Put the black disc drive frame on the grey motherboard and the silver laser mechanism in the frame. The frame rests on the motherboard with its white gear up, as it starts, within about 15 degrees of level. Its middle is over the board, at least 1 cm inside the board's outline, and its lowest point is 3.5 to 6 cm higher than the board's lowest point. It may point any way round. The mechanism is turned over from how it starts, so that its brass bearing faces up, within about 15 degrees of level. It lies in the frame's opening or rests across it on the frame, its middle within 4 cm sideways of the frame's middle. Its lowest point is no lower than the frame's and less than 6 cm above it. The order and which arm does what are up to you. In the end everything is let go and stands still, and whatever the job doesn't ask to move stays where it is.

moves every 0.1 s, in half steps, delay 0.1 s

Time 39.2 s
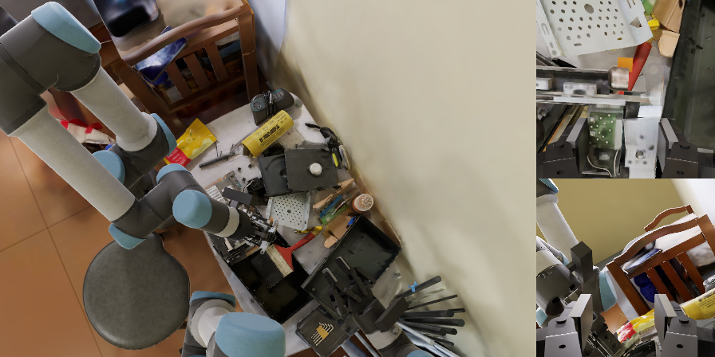C579 R539756246439500580569550553041 L499785265553584485578446469042

L476538516494456552490
L476538516494456552490
L481528513496466540490
L482528511497468538490
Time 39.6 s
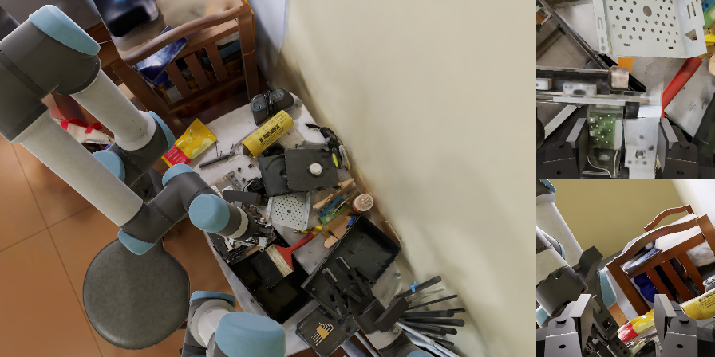C579 R539756246439500580569550553041 L495791267533594492593466487042

L484526511497470536490
L486524509495474534490
L488524508497476528490
L491524506497480524490
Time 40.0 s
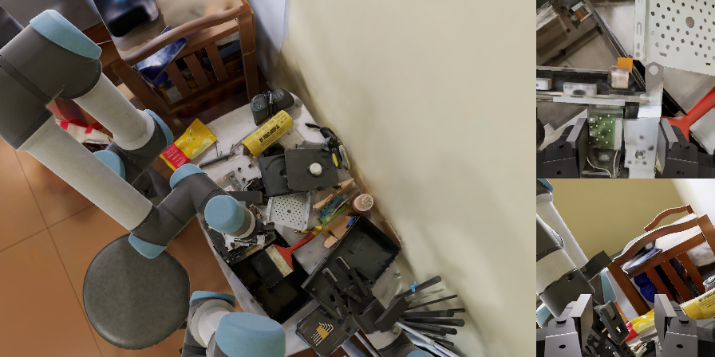C579 R539756246439500580569550553041 L493794268520598493598480499042

L493524507498484518490
L495524505499486516490
L495522505499488514490
L497520504498490512490
